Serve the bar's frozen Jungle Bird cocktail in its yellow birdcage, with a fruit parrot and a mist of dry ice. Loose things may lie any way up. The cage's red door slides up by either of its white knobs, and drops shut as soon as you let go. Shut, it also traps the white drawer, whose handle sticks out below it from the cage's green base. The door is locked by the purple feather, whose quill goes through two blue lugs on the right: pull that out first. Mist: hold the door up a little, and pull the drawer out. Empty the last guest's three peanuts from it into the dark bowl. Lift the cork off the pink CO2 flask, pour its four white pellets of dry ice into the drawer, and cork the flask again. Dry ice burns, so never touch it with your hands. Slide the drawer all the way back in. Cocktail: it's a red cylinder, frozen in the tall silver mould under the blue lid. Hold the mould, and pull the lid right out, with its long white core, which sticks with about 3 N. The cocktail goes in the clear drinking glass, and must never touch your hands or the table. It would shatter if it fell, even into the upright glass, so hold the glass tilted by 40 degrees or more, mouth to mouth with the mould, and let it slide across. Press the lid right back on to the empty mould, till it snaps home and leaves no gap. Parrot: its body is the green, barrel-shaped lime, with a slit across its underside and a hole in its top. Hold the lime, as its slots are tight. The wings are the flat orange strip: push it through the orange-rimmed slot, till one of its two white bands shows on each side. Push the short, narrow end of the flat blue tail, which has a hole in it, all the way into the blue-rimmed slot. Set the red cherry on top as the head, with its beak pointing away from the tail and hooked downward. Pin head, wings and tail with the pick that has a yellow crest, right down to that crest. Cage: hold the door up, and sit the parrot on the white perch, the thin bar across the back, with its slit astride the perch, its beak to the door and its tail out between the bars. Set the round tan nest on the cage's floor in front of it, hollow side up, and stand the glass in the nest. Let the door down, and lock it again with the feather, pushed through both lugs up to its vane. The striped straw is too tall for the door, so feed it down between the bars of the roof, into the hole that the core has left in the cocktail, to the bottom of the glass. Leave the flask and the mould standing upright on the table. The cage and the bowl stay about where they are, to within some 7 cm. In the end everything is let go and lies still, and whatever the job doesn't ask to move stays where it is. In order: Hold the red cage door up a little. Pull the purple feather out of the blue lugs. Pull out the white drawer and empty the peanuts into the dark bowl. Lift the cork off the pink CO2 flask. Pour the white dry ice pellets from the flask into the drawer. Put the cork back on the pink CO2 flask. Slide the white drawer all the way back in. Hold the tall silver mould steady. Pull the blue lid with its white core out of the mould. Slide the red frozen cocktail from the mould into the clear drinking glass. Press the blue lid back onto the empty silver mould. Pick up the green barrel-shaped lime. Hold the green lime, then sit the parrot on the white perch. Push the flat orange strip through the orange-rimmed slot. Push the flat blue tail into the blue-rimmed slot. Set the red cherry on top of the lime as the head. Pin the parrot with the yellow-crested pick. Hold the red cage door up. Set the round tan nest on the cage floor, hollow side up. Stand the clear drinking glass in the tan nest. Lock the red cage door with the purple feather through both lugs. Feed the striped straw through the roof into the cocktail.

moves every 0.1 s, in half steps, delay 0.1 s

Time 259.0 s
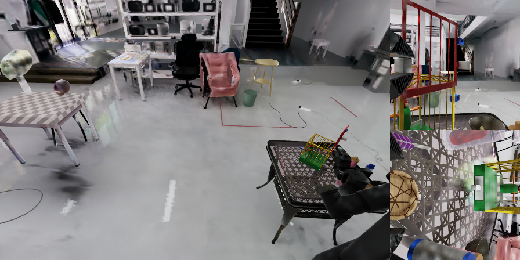C537 R793767444441544567575500566089e894686394 L735707473533500594500600500022e653689360

R498500506501500498460
R501498504501500498460
R500496506500500500460
R500498506500500500460
R500496506502500501460
